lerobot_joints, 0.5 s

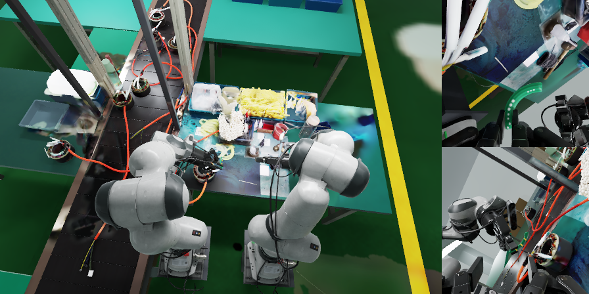R joints -16 19 -15 -140 63 77 -103, 369 -126 216, 0 100 -2, 48 -2 -88, 60. L joints -7 -11 14 -159 -59 116 2, 332 50 186, -5 -81 -58, 75 -42 51, 13. Camera -127 22 1278, 46 3 -89, 7 -100 1
{"right_j1.pos": -16.2, "right_j2.pos": 19.0, "right_j3.pos": -14.6, "right_j4.pos": -139.8, "right_j5.pos": 63.0, "right_j6.pos": 76.9, "right_j7.pos": -102.5, "right_grip.pos": 68, "left_j1.pos": -6.9, "left_j2.pos": -11.0, "left_j3.pos": 14.0, "left_j4.pos": -158.6, "left_j5.pos": -59.3, "left_j6.pos": 115.7, "left_j7.pos": 2.3, "left_grip.pos": 14}

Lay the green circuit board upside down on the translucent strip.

{"right_j1.pos": -16.6, "right_j2.pos": 19.8, "right_j3.pos": -14.6, "right_j4.pos": -138.5, "right_j5.pos": 62.3, "right_j6.pos": 74.9, "right_j7.pos": -102.2, "right_grip.pos": 67, "left_j1.pos": 2.0, "left_j2.pos": -27.6, "left_j3.pos": -14.9, "left_j4.pos": -168.1, "left_j5.pos": -25.9, "left_j6.pos": 140.0, "left_j7.pos": -57.2, "left_grip.pos": 0}
